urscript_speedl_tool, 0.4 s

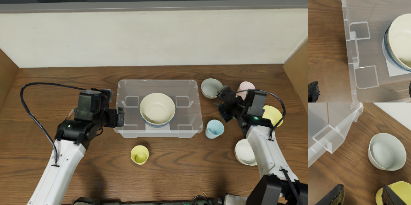R 293 701 394, -26 64 72, 79 -28 54, 36. L -159 650 317, 18 77 61, 98 -13 -13, 92. Camera 883, 1 87 49, 100 -1 0

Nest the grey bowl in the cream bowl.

speedl(in_tool([-0.022, 0.056, 0.122, 0.33, -0.28, -0.19]), a=5) # right
rq_move(157) # right
speedl(in_tool([-0.013, -0.039, -0.105, -0.15, 0.20, 0.37]), a=5) # left
rq_move(0) # left
